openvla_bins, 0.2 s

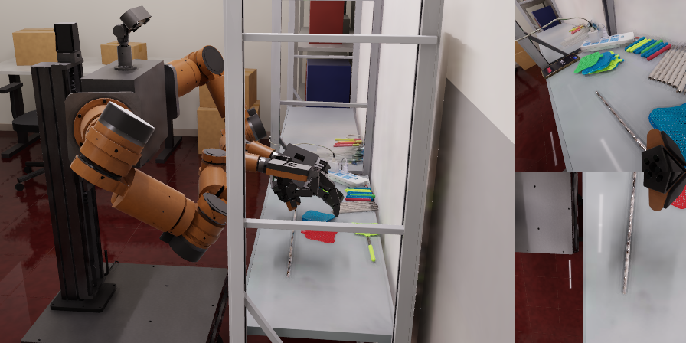R 140 111 1758, 0 94 35, -69 -25 68, 112, tips -95 -59 161, -150 -177 144, -125 -198 142, -37 -90 43, -19 -109 35. L 184 91 2026, 23 59 77, 97 -18 -15, 115, tips -93 58 161, -151 180 144, -127 201 140, -37 90 43, -19 109 34. Camera 851, 0 -94 -34

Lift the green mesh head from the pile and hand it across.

128 128 128 128 128 128 189 128 128 128 128 128 128 128 128 128 128 128 128 128 128 128 132 106 144 120 109 122 210 128 126 129 123 133 124 122 134 124 128 128 128 128 128 128
